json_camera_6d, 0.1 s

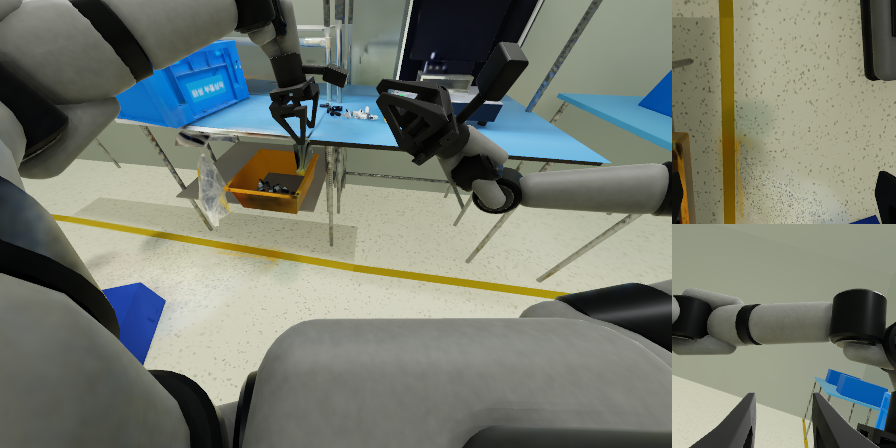R 66 -168 265, -87 -29 -40, 10 -89 44, 26. L -68 -211 457, 18 70 69, -15 71 -69, 90. Base. Camera 296, 0 -69 -72
{"right": {"position": [0.066, -0.168, 0.265], "rotation": [0.486, -0.343, -0.804, 0.099, -0.892, 0.441], "gripper": 0.026}, "left": {"position": [-0.068, -0.211, 0.457], "rotation": [0.972, -0.021, -0.233, -0.149, 0.712, -0.686], "gripper": 0.090}, "base": [0.000, 0.000, 0.000]}

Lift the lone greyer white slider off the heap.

{"right": {"position": [0.066, -0.168, 0.264], "rotation": [0.487, -0.343, -0.803, 0.098, -0.892, 0.441], "gripper": 0.025}, "left": {"position": [-0.068, -0.211, 0.457], "rotation": [0.973, -0.021, -0.231, -0.148, 0.711, -0.687], "gripper": 0.089}, "base": [0.010, 0.001, -0.004]}
